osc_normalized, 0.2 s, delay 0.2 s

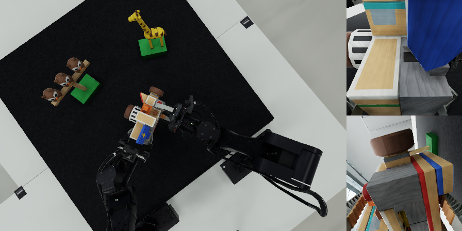R 363 -37 181, 85 52 -5, -18 20 -96, 90. L 333 60 172, 50 -81 -31, -85 -52 0, 62. Camera 294 -49 833, 5 -3 -100, -57 -82 0

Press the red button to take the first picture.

[-0.013, -0.004, 0.017, 0.000, 0.000, 0.000, -0.99, 0.000, 0.000, 0.000, 0.001, 0.000, -0.004, 0.09]
